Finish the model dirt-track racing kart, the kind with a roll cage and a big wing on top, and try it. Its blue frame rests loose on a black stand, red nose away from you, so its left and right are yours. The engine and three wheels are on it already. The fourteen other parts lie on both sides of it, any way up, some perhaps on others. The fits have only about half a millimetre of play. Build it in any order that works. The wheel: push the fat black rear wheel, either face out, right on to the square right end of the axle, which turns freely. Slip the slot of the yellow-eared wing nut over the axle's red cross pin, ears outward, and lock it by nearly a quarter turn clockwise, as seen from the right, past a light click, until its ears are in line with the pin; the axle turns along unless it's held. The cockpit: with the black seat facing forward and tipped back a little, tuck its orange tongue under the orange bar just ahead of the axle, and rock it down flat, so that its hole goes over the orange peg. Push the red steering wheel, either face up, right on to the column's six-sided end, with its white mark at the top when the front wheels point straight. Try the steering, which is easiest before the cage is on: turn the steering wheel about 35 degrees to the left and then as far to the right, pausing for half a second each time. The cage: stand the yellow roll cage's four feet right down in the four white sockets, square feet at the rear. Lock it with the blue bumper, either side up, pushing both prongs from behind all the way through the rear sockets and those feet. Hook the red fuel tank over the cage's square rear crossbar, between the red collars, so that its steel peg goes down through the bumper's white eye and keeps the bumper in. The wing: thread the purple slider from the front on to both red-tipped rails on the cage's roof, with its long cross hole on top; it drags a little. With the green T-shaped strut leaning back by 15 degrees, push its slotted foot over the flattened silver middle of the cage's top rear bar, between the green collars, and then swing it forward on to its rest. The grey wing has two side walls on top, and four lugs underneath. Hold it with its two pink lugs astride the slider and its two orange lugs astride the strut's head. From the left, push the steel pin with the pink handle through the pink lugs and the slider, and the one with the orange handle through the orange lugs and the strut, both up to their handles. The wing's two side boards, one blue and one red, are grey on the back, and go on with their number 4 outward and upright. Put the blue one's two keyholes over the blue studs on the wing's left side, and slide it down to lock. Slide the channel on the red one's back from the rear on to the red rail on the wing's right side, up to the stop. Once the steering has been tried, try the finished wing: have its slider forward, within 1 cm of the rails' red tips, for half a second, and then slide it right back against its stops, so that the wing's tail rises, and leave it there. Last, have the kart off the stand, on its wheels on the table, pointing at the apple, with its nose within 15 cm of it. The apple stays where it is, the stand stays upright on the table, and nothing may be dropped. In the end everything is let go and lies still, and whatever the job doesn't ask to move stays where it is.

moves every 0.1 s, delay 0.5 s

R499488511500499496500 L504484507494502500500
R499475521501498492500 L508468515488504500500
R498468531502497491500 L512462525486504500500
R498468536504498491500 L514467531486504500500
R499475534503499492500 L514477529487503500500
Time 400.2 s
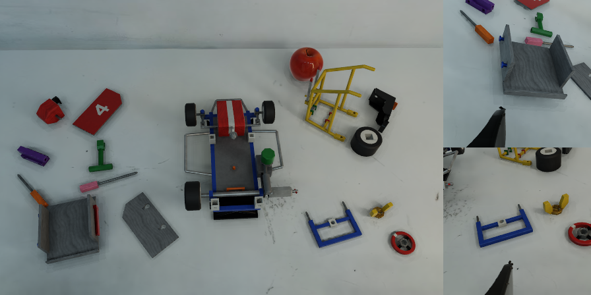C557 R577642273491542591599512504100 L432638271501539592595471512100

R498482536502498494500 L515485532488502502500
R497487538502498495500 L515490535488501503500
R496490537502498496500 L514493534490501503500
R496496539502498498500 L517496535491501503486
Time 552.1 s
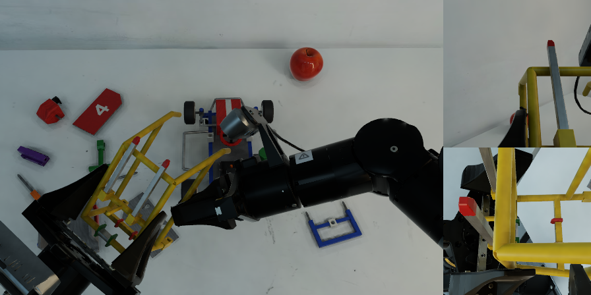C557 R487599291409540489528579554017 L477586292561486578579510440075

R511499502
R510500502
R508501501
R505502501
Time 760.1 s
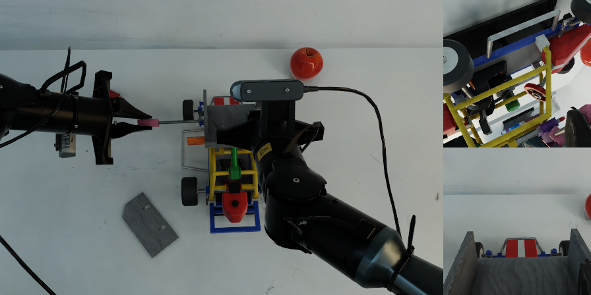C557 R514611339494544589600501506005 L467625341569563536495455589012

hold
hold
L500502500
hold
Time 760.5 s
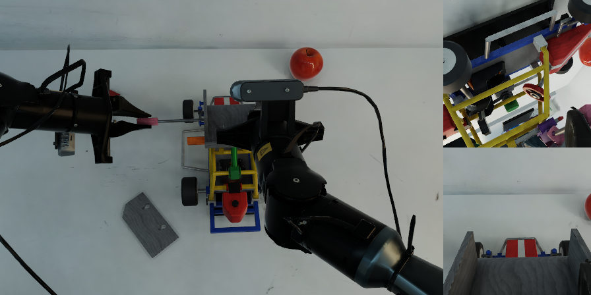C557 R514611339494544589600501506005 L467625342569563536495455589012

L501501500
L501501499
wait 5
L501501500
L503502500
L504502500
L504501500
L504501501
L505501501
L503501500
L502501500
hold
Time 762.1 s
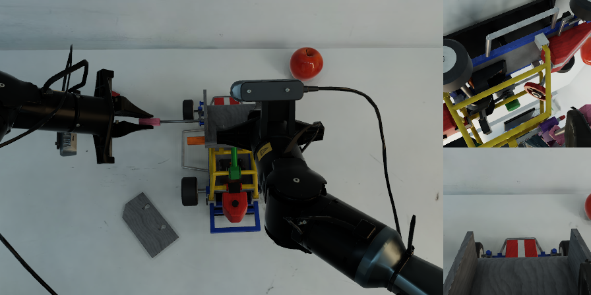C557 R514611340494544589600501506005 L468625342569563536496455589012

hold
hold
L502501500501500499490
L503501500
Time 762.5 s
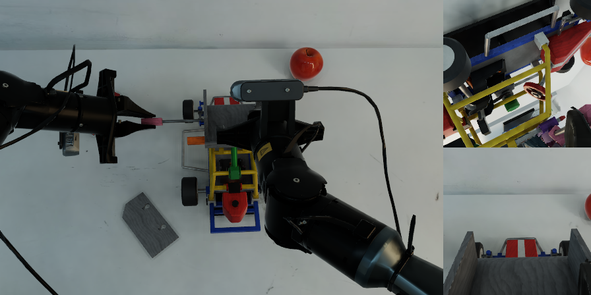C557 R514610340494544589600501506005 L469625342569563536495455589012

L506500500
L507500501
L507499501
L508499501
L508500501
L507500501
L508500501
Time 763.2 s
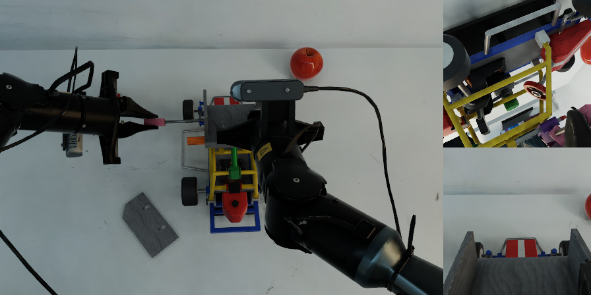C557 R514611340494544589600501506005 L470625342569563536494455589012

L508500501
L507499501
L507499501
L508499501
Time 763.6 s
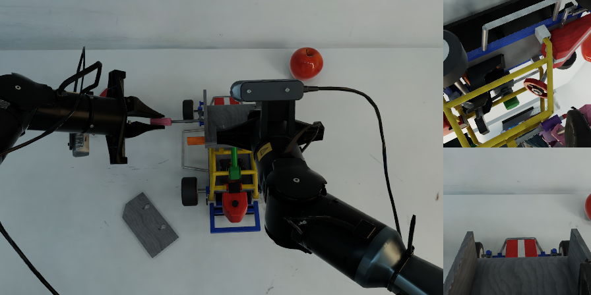C557 R514611340494544589600501506005 L473625342569563536495454589011

L508499501
L509499501
L509499502
L508499502
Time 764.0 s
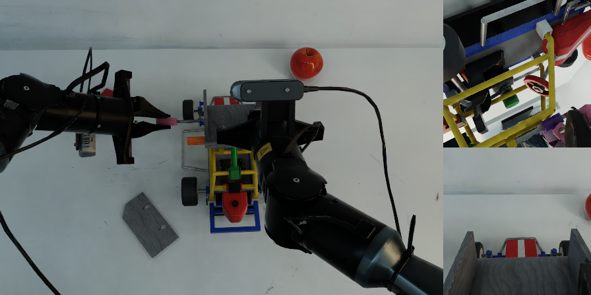C557 R514611339494544589600501506005 L475625342569562536494455589011

L508499502
L508499501
L508499501
L508499501
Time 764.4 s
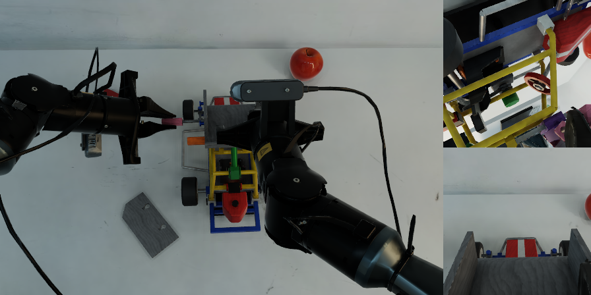C557 R514611339494544589600501506005 L478625342569562537494455589011

L509499501
L509499501
L509499501
L509499501
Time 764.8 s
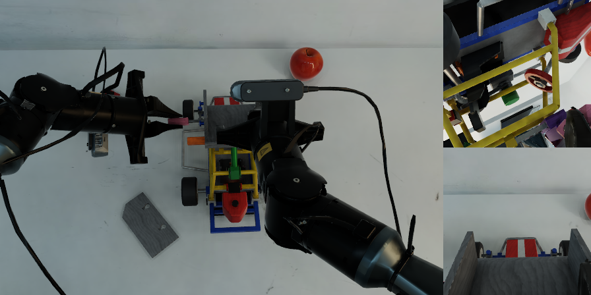C557 R514611339494544589600501506005 L480625342569562537494455589011

L508499501
L507499501
L506499501
L506499501
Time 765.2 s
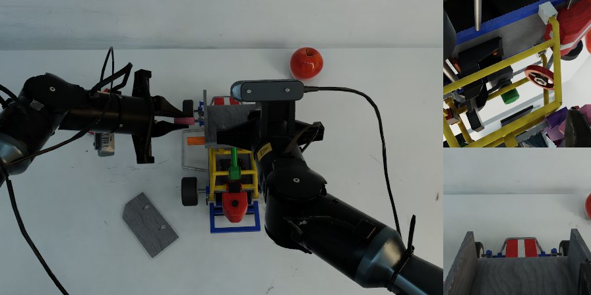C557 R514611339494544589600501506005 L483625342569562537494454589011

L506499501
L507499501
L509499501500501500490
L507499501
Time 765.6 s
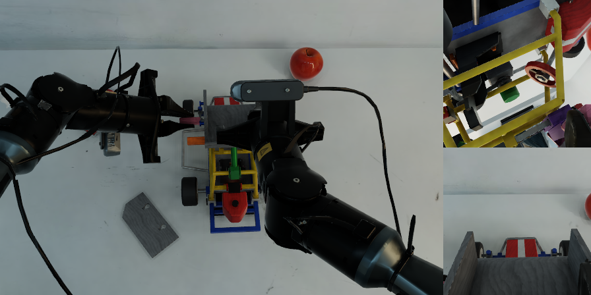C557 R514611339494544589600501506005 L485625343569563537494454589011

L506499501
L505499501
L505499501
L504499501
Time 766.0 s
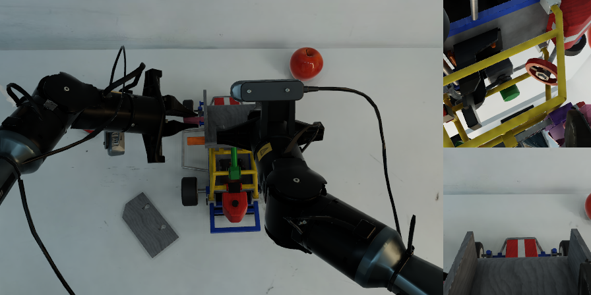C557 R514611339494544589600501506005 L487625343569563537494454589011

L503499501
L503500501
L503499501
L502499500
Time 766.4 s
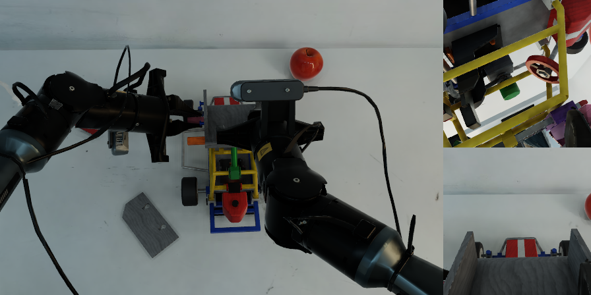C557 R514611339494544589600501506005 L488625343569563536495455589011

hold
hold
hold
L501500500500500499514
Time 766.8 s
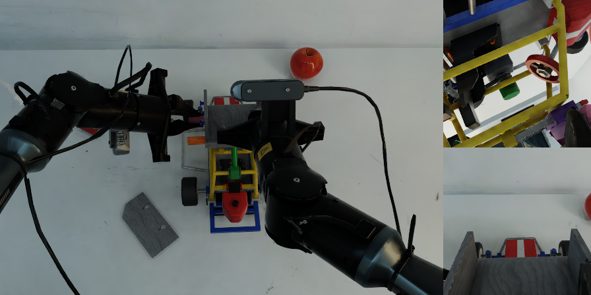C557 R515611340494544589600501506005 L489625343569563536495454589011

L501500500500500499510
L501500500500500500506
L498499501
L496499502
L496499502
L496499502
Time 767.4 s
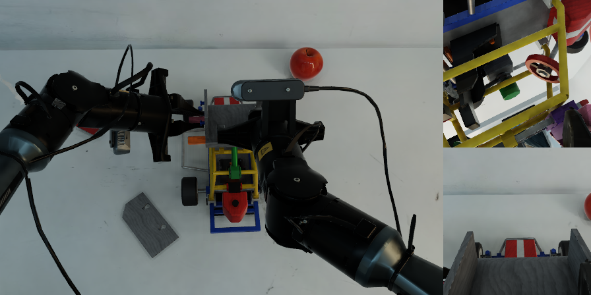C557 R515611340494544589600501506005 L489625343569563536495454589018

L497499501
L498499501
L498499501
L498499501
L498499501
hold
R501500500500500499517
R501500500500500499517
R501500500500500499512
R501502499
R501503499
